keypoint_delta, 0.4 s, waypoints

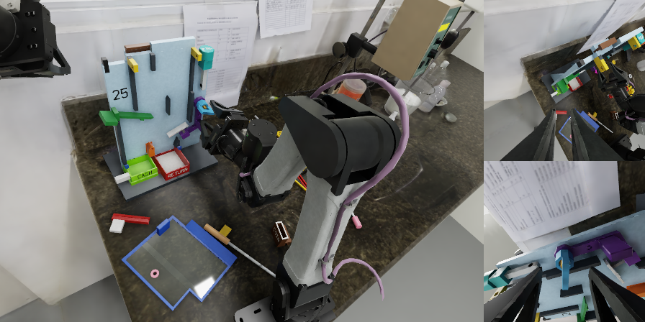R 7 428 517, -59 0 80, -30 93 -21, 54. L -221 256 358, 20 78 60, 95 -30 8, 17. Camera 597, 15 74 66, 98 -20 0

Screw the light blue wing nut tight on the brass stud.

R500499500501497501500506499 L500500500496501500504499500
